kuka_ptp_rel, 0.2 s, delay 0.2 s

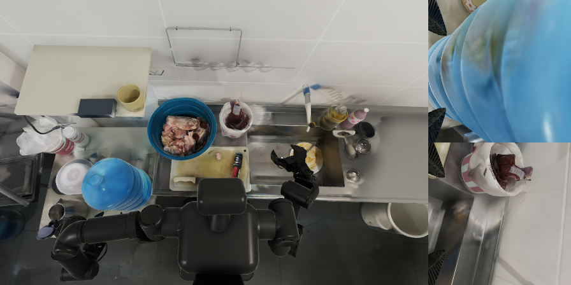R joints 20 -8 -27 -154 17 71 58, 375 -327 369, 78 23 -58, 29 -96 1, 95. L joints 109 81 -8 -88 86 -79 -4, 37 572 211, 72 0 -70, 0 -100 0, 95. Camera 41 12 1506, 29 1 -96, 1 -100 0

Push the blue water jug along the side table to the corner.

L: PTP_REL {A1 -0.08, A2 -0.73, A3 -1.02, A4 0.19, A5 -0.05, A6 0.41, A7 -0.75}
